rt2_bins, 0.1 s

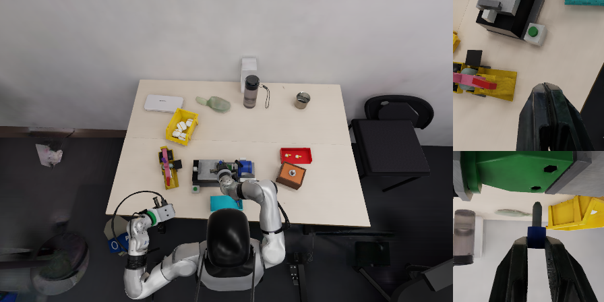R 368 25 122, 78 15 -61, -18 98 1, 15. L 190 235 133, 53 -46 -72, -85 -31 -42, 0. Camera 2 0 1058, 41 0 -91, -4 -100 -2

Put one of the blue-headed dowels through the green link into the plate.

0 129 128 126 128 128 129 255 128 128 128 128 128 128 255
